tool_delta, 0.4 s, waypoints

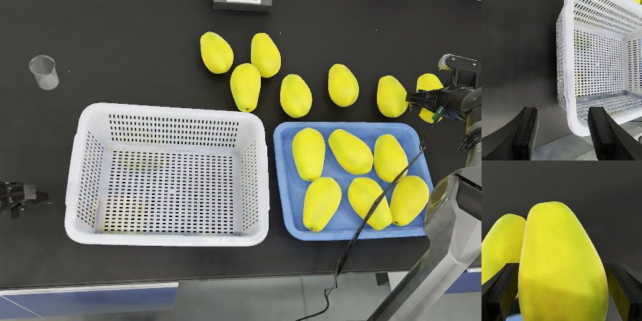R 547 777 544, 10 79 61, 99 -5 -10, 66. L -215 706 247, 52 77 37, 83 -56 -2, 44. Camera 859, 14 89 43, 99 -16 0

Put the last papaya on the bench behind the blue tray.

R522552537491510507482 L506495478500504496501
